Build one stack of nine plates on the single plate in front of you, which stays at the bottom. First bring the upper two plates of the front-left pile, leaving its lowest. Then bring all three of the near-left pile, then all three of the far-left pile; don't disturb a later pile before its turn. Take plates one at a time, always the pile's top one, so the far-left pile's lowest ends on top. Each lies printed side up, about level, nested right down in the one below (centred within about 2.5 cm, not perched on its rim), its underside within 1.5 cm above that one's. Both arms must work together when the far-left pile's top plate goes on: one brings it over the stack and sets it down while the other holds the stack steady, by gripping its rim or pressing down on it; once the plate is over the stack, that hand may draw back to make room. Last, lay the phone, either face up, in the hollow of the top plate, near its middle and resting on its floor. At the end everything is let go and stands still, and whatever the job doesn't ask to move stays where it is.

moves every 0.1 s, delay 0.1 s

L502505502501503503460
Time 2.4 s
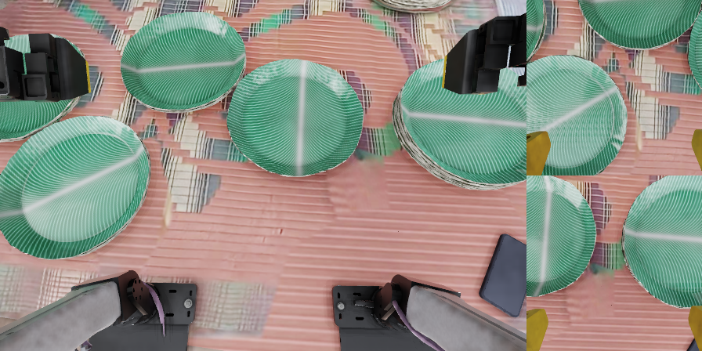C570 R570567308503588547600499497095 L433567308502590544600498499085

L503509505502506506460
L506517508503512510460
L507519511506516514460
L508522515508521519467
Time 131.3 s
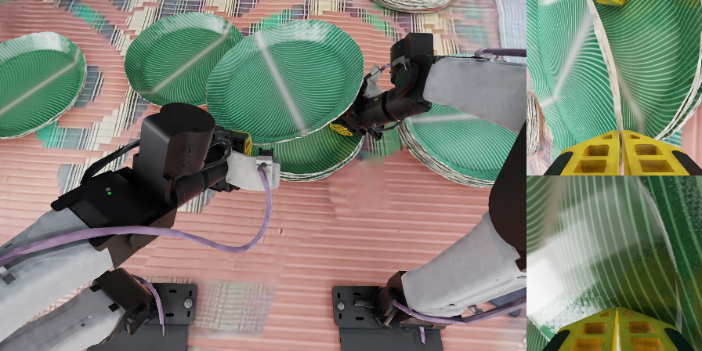C570 R540633329450585516578552466000 L494607305546562564496573432001

R515453500505499504500
R517445499508497507500
R518438498510496507500
R518437495511496508500
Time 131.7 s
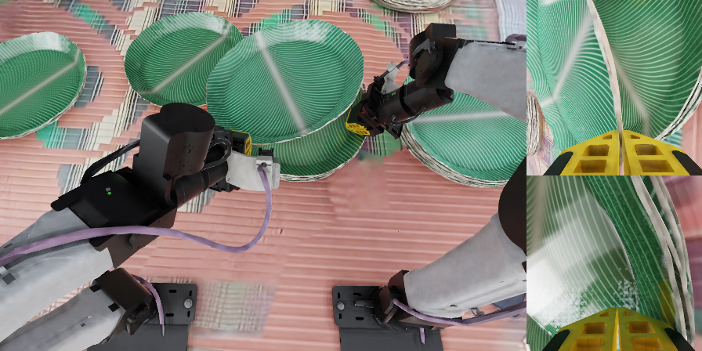C570 R548627326453587514578549462000 L494607305546562564496573432001

R517438484511495508500 L504504498502500504500
R518439475510494508500 L509509496503500508500
R519441464510494509500 L514514494504500511500
R520443459511494509500 L513516495505499514500
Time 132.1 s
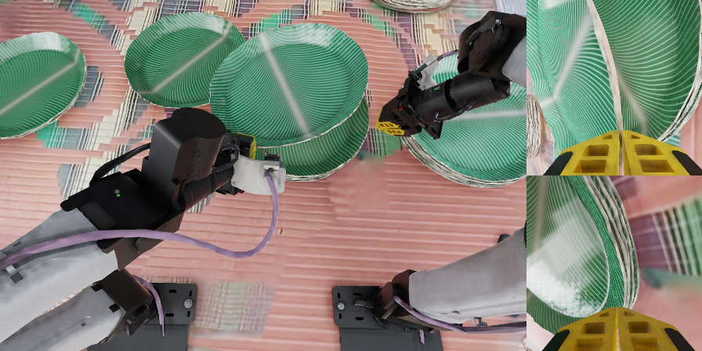C570 R560617318453587513578548460000 L498609303544563563490574433001

R516449461511494509500 L511515497507498515500
R511454466511494509500 L510513499508497515500
R502462476510494509500 L508509501508496513500
R498466485511494508500 L506504503508496510500
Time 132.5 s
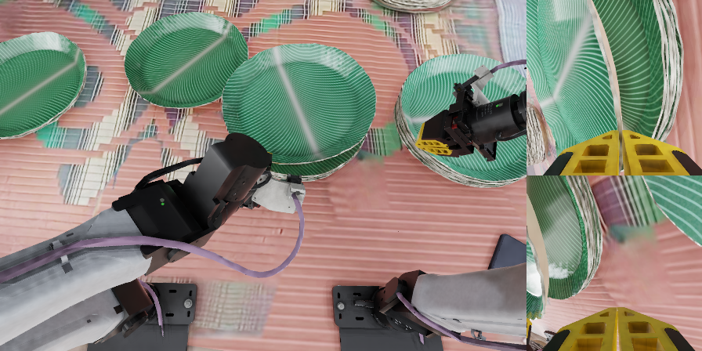C570 R570610304451586511577549459000 L503617300535568565477573436001

R493469496513495507500 L503497506507496506500
R491471504514496505500 L501491508506496502500
R490473510514498505500 L501489508504497500500
R491474512514499504500 L502489506503498499500
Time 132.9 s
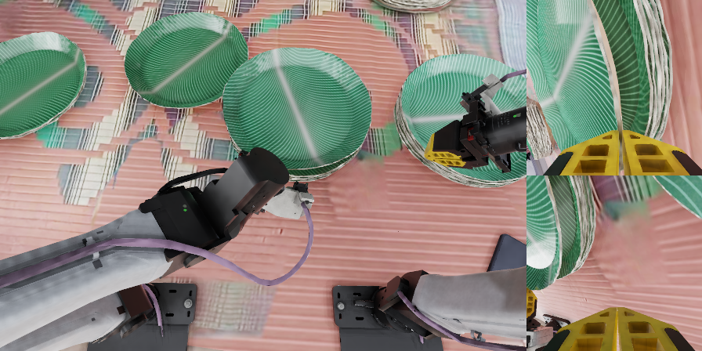C570 R570608300448585507578550462000 L503619300529567568474574438001

R491474513514500504500 L502490505503499499500
R491474513514500504500 L503490505
R491477512513500505500 L503491504
R491483511510501506500 L502494503
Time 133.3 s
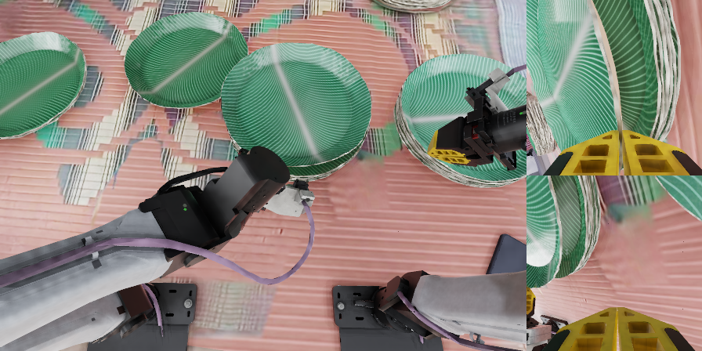C570 R570604301450586513579551466000 L503617301529565570475576440001

R491491508507501507500 L501497501
R493495506504501506500
R495497505503501505500
R497499503502501503500
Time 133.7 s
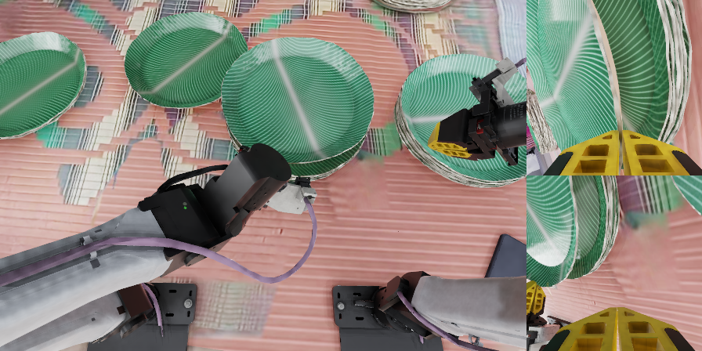C570 R568602303446582517576556469000 L504616302529565570476576440001

hold
hold
R501502500
R502502500
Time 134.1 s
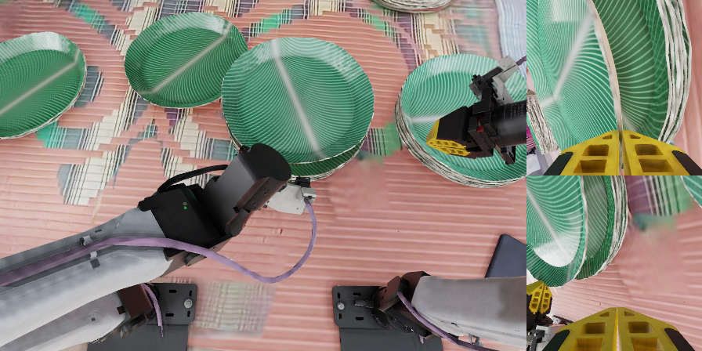C570 R568601303445581519575558469000 L504616302529565570475576440001

R501502499
R501502499
R500502499
R500502499
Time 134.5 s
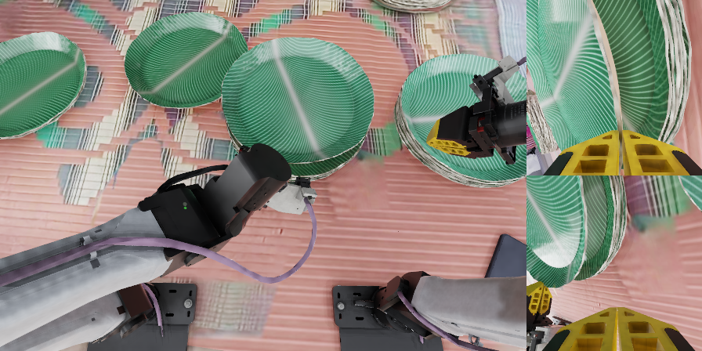C570 R568602303445581519575558469000 L504616302529565570475576440001

hold
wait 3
L501509499
L502518498
L502526497
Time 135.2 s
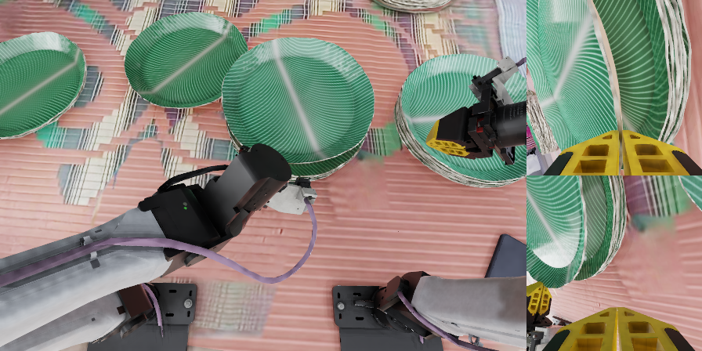C570 R568602303445581519575558469000 L505616302530564571475577441001

L500535497500500500500
L498531498
L499523500
L500511501502498498500
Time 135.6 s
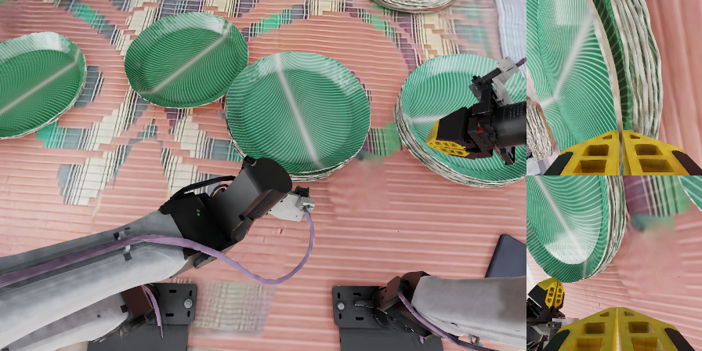C570 R568602303445581518575558469000 L505625300530565570474576441001

L499508501
L498507500500499499511
L496508499499498500511
L495510498499499501508
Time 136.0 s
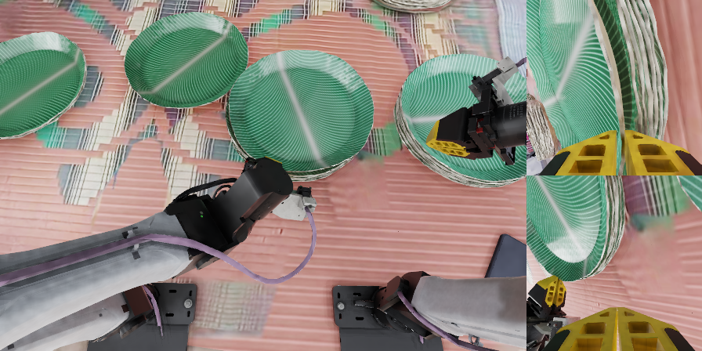C570 R568602303445582518575558469000 L506624301532563571475578442011

L494511498
L495510498
L496506499
L494499489
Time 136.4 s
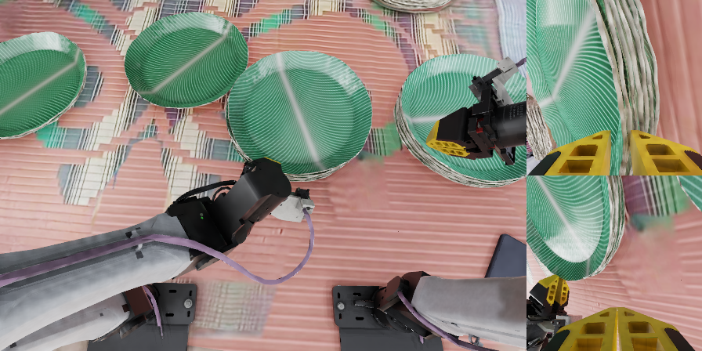C570 R568602303445582518575558468000 L505627300530564571475577441012

L490494479
L477480476500497500500
L466467479499494500500
L441473495499486501500
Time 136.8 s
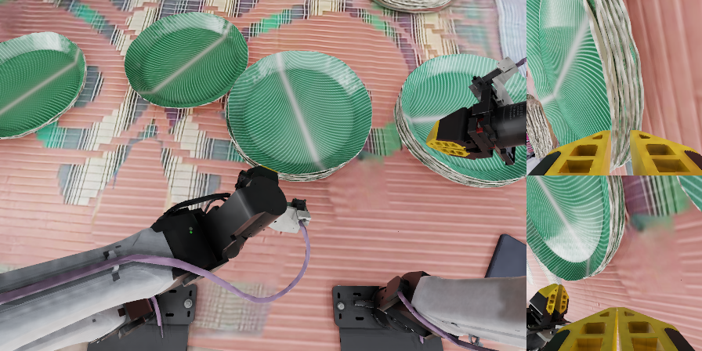C570 R568602303445582518575558468000 L502620295533561572478579443012

L419488506497480504500
L404505515495476507500
L401515515494476509500
L408515513493480508500
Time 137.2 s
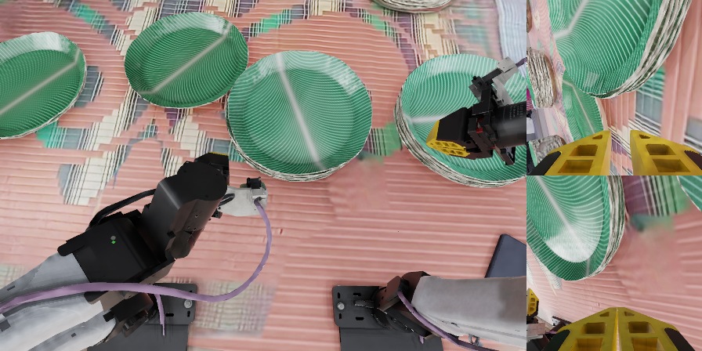C570 R568602303445582518575558468000 L474614301511559580497580440012

L414513513494483506500
L419509515495485504500
L423507516496487502500
L427503520498489501500
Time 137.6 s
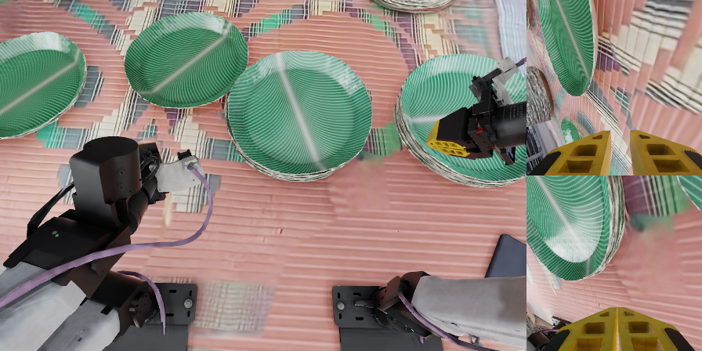C570 R568602303445582518575558468000 L436619307480564574515577438012

L429500525500489501500
L429492531503489501500
L426482537507488502500
L422477540510487504500
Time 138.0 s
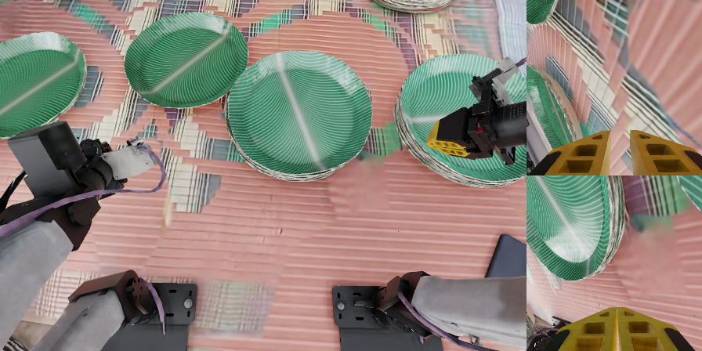C570 R568602303445582518575558468000 L413624311467570563529571436012

L420480539509486505500
L425489536508487504500
L429496533507487504500
L449509528506492504500
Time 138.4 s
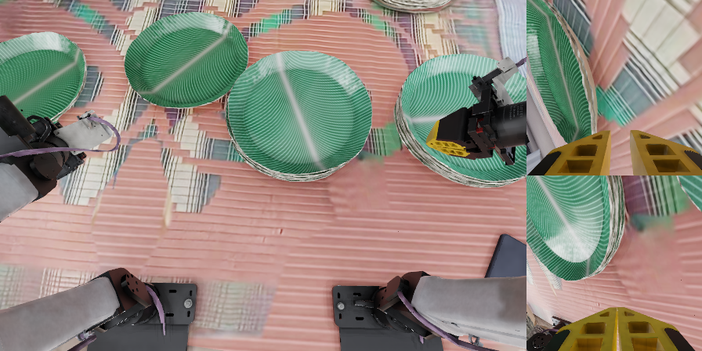C570 R568602303445582518575558468000 L388625320454567558539574445012

L465519524505495503500
L477516522505498503500
L480507523505500503500
L482492521506500503500
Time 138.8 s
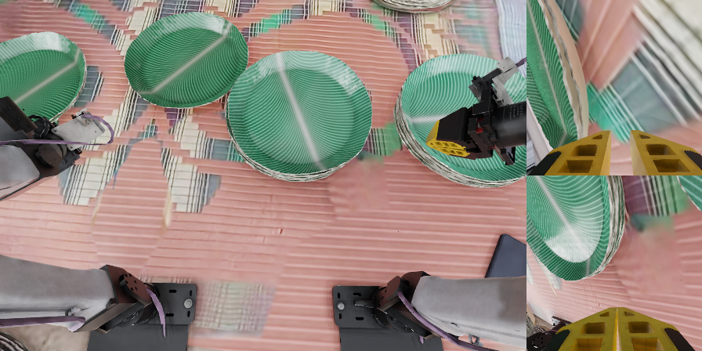C570 R568602303445582518575558468000 L381636325452568555541573445012

L486485516506500503500
L491487510505500502500
L494492506503500501500
L495494504
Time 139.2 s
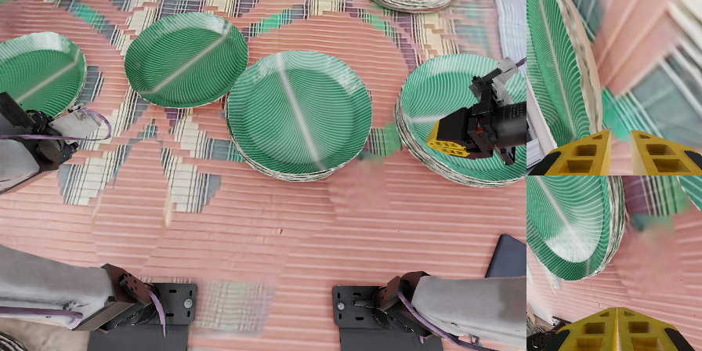C570 R568602303445582518575558468000 L378633328450565558539576449012

L495495504
L496495504
L498496503
L500499502
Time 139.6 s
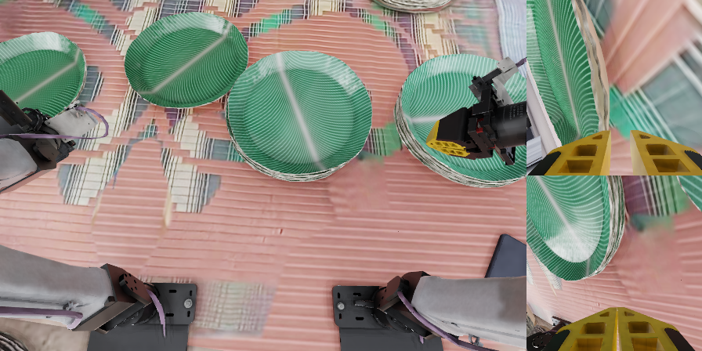C570 R568602303445582518575558468000 L377632329449563558539577450012

hold
hold
L499502503
L497502505
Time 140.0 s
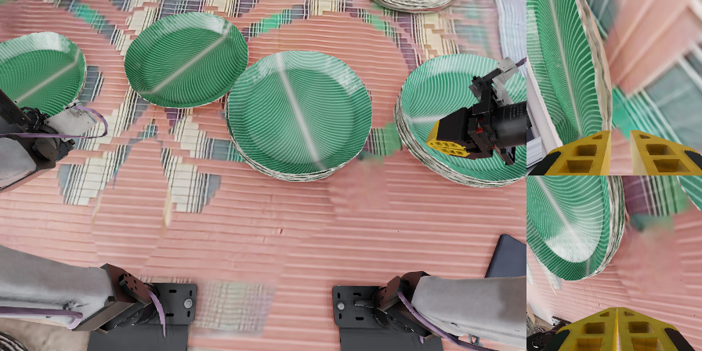C570 R568602303445582518575558468000 L377632329450563559539577450012

L496502506
L496501505
L497501503
L498501502
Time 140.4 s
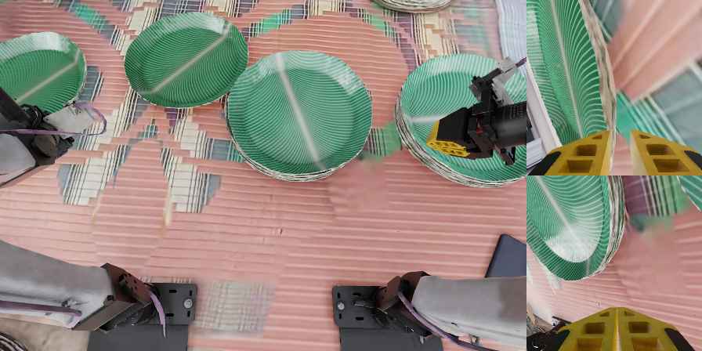C570 R568602303445582518575558468000 L376632331450563559539578450012

L499502501
hold
hold
hold
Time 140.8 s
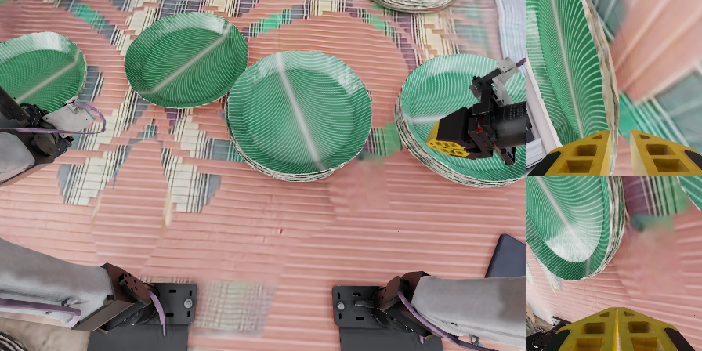C570 R568602303445582518575558468000 L375633331450563559539577450012

hold
L498500502
L495500505
L494501507
L495503506
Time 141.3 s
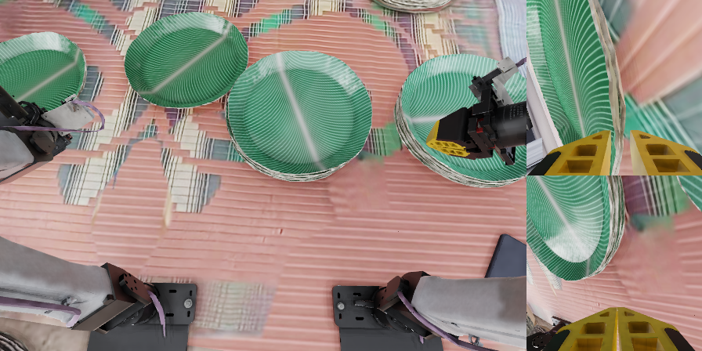C570 R568602303445582518575558468000 L374632333449562559539578451012

L497504504
L497505502
L498504502
L498504501
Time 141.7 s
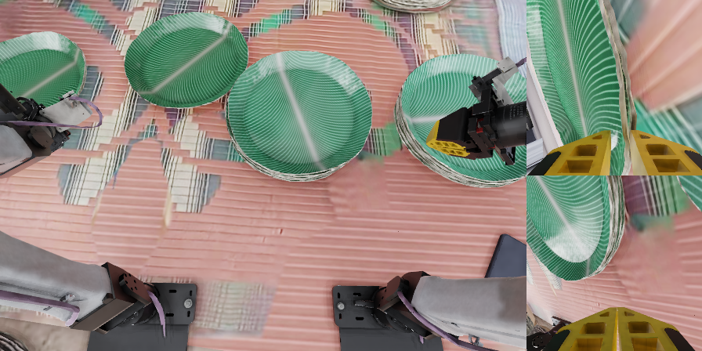C570 R568602303445582518575558468000 L372632335449562559539578451012

L499504500
L500504499
L501504498
L501504498
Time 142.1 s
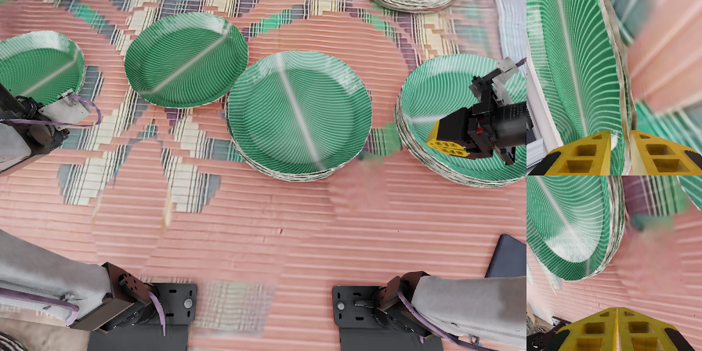C570 R568602303445582518575558468000 L372632336449563559539578451012

L501504498
L501504498
L501504498
L501504498
L501503498
L501503498
L501503498
L501503498
L501503498
L501503499
L501503499
L501502499
L501502499
L501502499
L501502499
hold
L498493502
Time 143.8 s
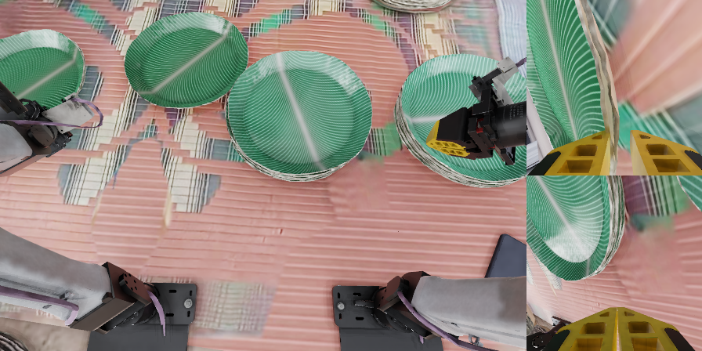C570 R568602303445582518575558468000 L373635335451565557540576448012

L498493502
L499493502
L499494502
L499494501
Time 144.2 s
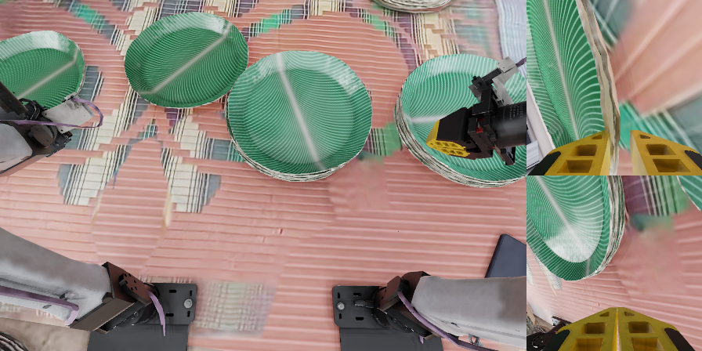C570 R568602303445582518575558468000 L373635335451565558540576449012

L499494502
L502493497
L506492493
L510485488
L512478485
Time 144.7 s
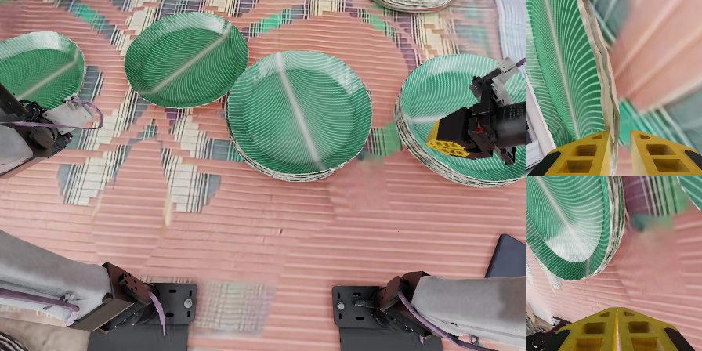C570 R568602303445582518575558468000 L374634333450564558540576449012

L512475486
L511477487
L509489491
L507500493497500498500
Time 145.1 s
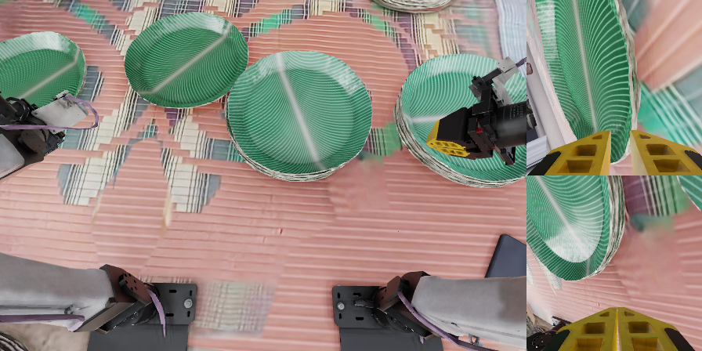C570 R568602303445582518575558468000 L376624330449561560538579452012

L506507495496500498500
L505507496497500498500
L505505497
L504504497
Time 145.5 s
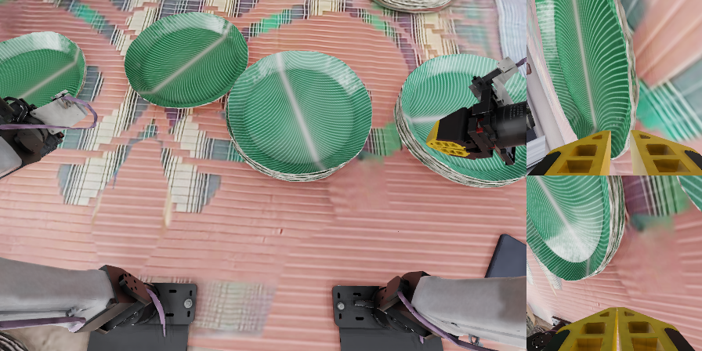C570 R568602303445582518575558468000 L377625329449563559539578451012

L504504497
L501501498
hold
L500498500
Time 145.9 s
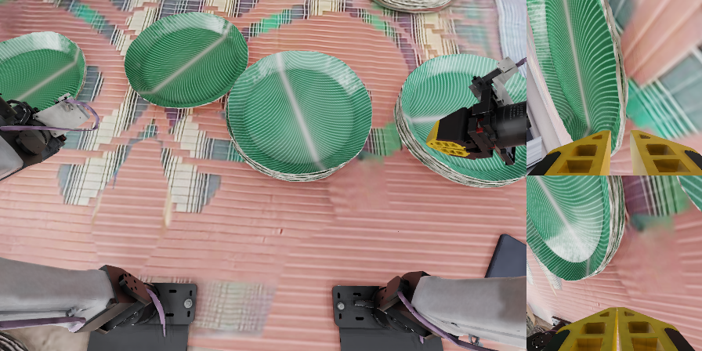C570 R568602303445582518575558468000 L377626328450564558540577449012

L500497501
L500498501
hold
hold
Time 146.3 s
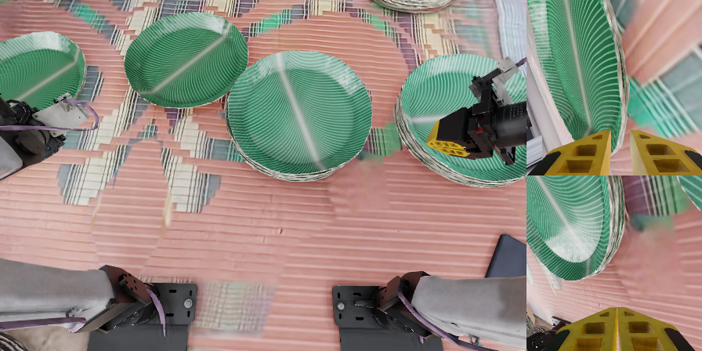C570 R568602303445582518575558468000 L377626328450564558539577450012

hold
L499505503
L497510505
L495516507
L495521508
L492522511
L489516515
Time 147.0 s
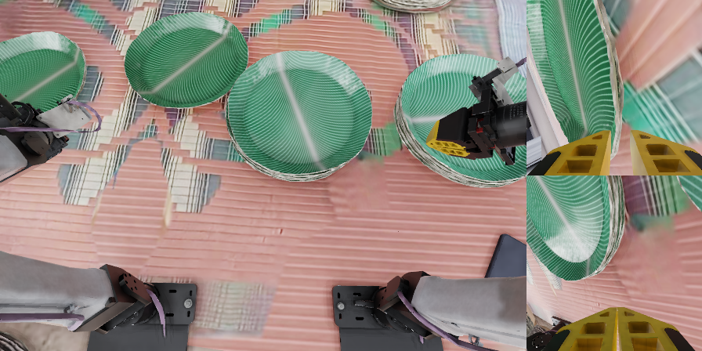C570 R568602303445582518575558468000 L376631329450565558540576449012

L489508514
L490500513
L493497510503500502500
L494498508
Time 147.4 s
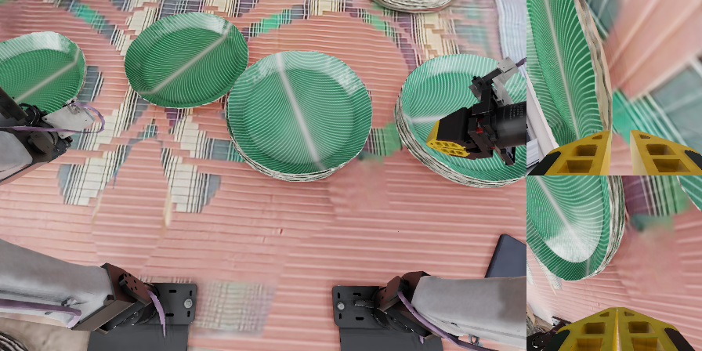C570 R568602303445582518575558468000 L375633331450565557540576449012

L494499507
L496500505
L498501503
L499501501
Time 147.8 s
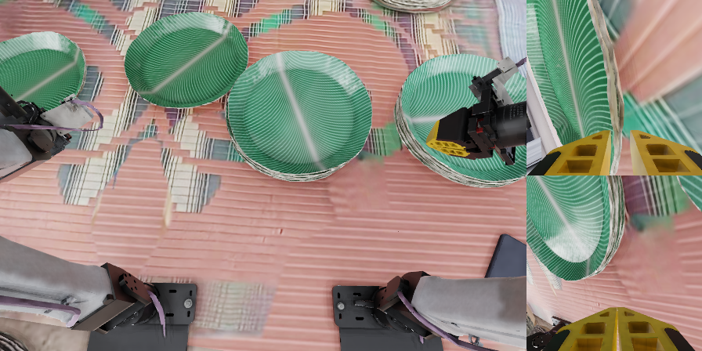C570 R568602303445582518575558468000 L374632333449563558539577450012

hold
hold
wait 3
L498501503
L496501506
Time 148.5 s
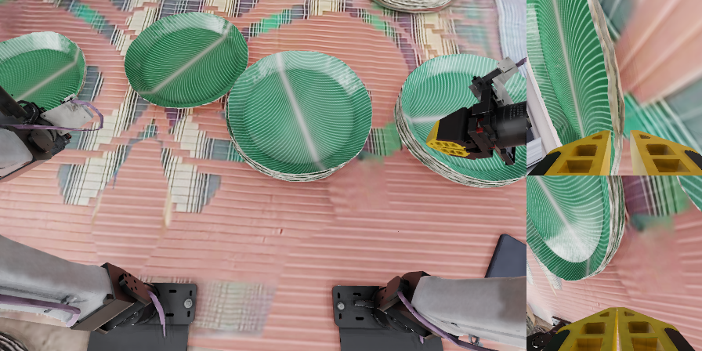C570 R568602303445582518575558468000 L374632333449563558539577450012

L496502507
L497503505
L498503503
L499504502
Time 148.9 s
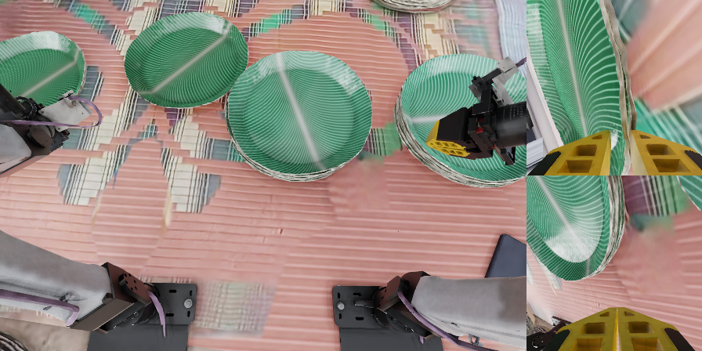C570 R568602303445582518575558468000 L372632336449562559539578451012

L500504501
L501504499
L501504498
L502504498
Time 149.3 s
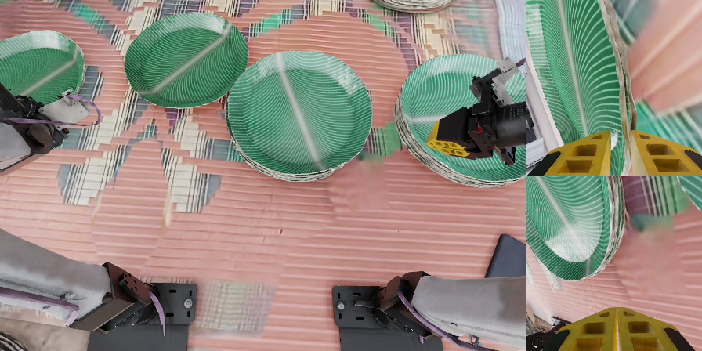C570 R568602303445582518575558468000 L371632336449562559539578451012

L502504499
L502504499
L501504498
L501504498
L502504499
L502504499
L502503499
L501503498
L501503499
L501503499499501499495
L502503499499501499495
L501502499499501499495
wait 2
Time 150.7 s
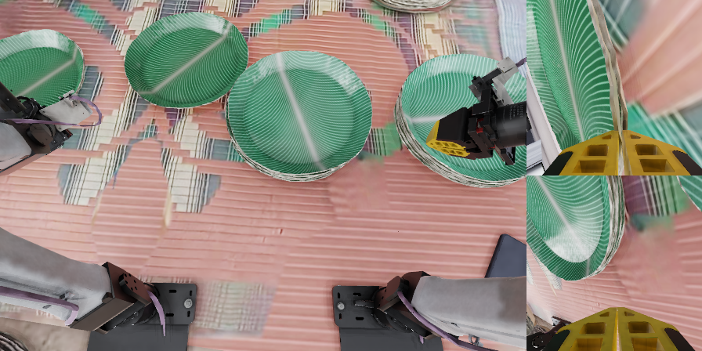C570 R568602303445582518575558468000 L372633336450564559539577450001

hold
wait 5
L500494500
L500489500
L500490500
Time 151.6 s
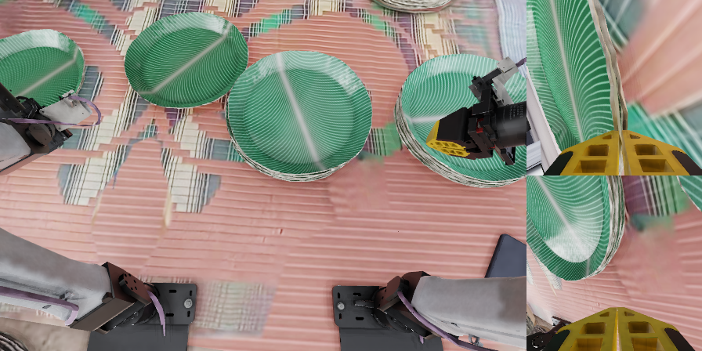C570 R568602303445582518575558468000 L372633336451564559540576449001

L500490499
L500490499
L500490499
L500490499
L500490499
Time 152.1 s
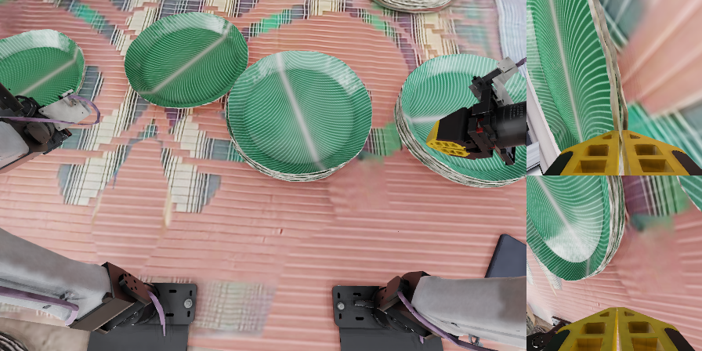C570 R568602303445582518575558468000 L372633336451565558540576448001

L500491500
L499492501
L498493502502499502500
L498494502502499502500
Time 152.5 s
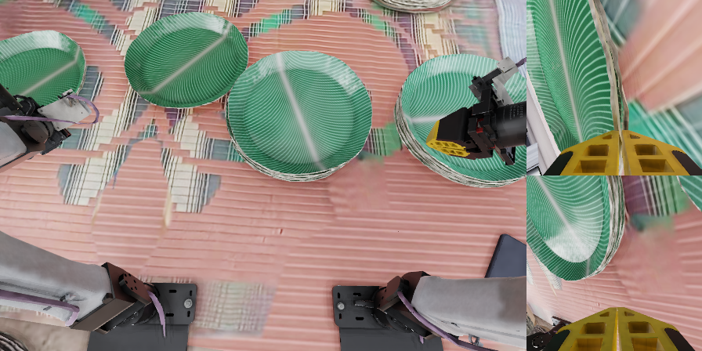C570 R568602303445582518575558468000 L373632335452566558540575448001

L498494502502499502500
L498495502
L498496502
L498497502
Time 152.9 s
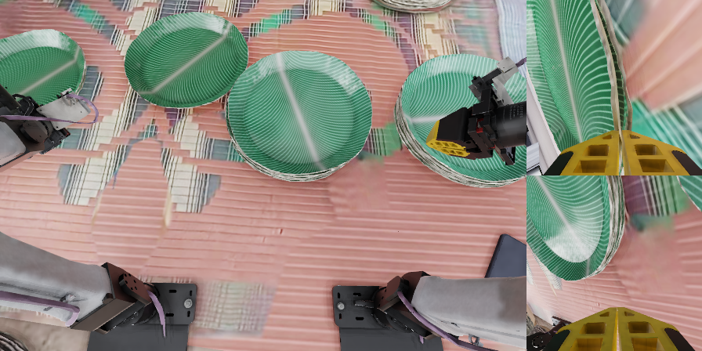C570 R568602303445582518575558468000 L372632335451565558540576448001

L498497501
L498498501
hold
hold
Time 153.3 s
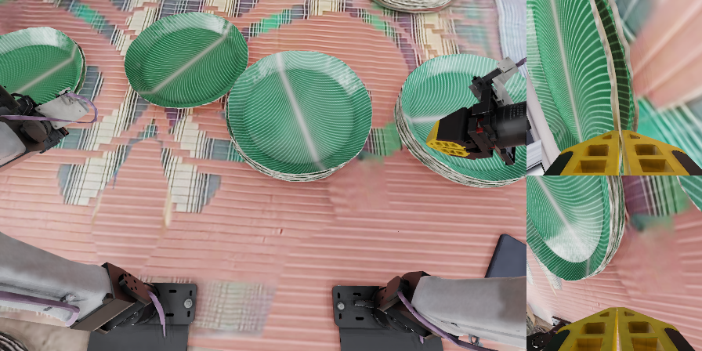C570 R568602303445582518575558468000 L372631336450564558539577449001

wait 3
L501490500
L502480499
L505463498500501500500
L507450499
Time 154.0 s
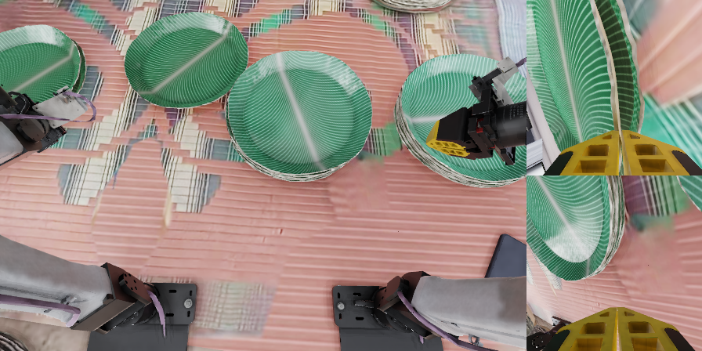C570 R568602303445582518575558468000 L372626335450563559539577450001

L527451495499507499500
L548460490498512498500
L572483481495517497500
L587504475493521496500
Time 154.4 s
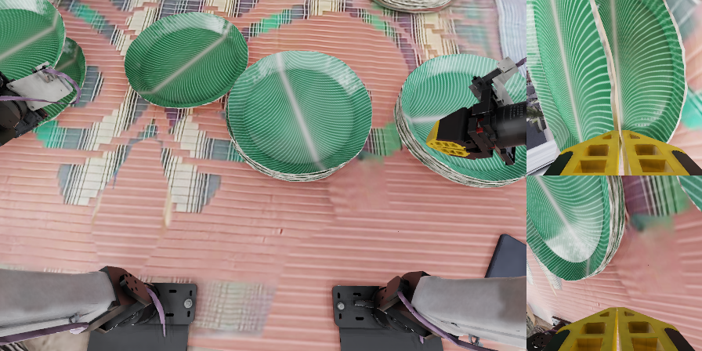C570 R568602303445582518575558468000 L382606334452557566532582452001

L592518472491523495500
L591517473492523496500
L588511475494523497500
L588508475495522498500
